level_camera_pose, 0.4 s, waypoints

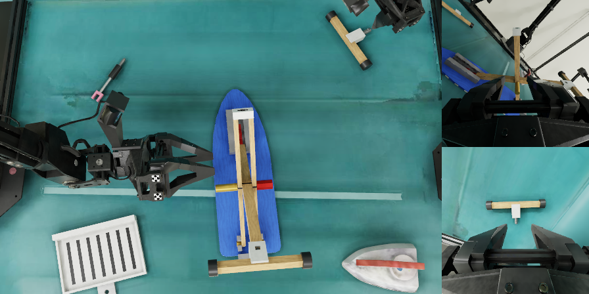R 266 723 459, -8 100 -2, -46 -2 89, 41. L -36 678 166, 100 2 7, 6 -76 -65, 41. Camera 799, -1 96 27, 100 1 0
R566681365492600498454498589041 L491669292600502507506424435041

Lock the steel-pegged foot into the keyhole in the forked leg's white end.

R566683363494600496451501587042 L492668292600500508505424435040
